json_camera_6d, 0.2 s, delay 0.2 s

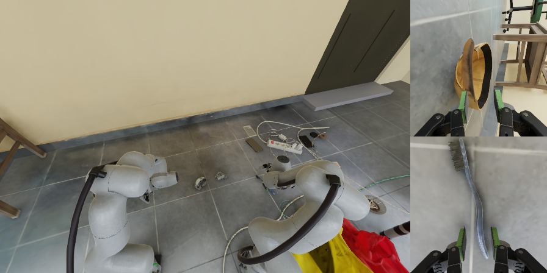R 463 372 1211, 2 70 71, 93 -28 25, 40. L -503 360 1108, -94 30 13, -30 -63 -71, 42. Camera 1154, -1 -70 -72
{"right": {"position": [0.463, 0.372, 1.211], "rotation": [-0.377, -0.657, 0.653, 0.926, -0.281, 0.252], "gripper": 0.040}, "left": {"position": [-0.503, 0.360, 1.108], "rotation": [0.131, 0.714, -0.688, -0.302, -0.632, -0.714], "gripper": 0.042}}

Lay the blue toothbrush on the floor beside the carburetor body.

{"right": {"position": [0.464, 0.372, 1.218], "rotation": [-0.378, -0.662, 0.647, 0.926, -0.277, 0.257], "gripper": 0.036}, "left": {"position": [-0.503, 0.360, 1.108], "rotation": [0.132, 0.714, -0.687, -0.303, -0.631, -0.714], "gripper": 0.042}}
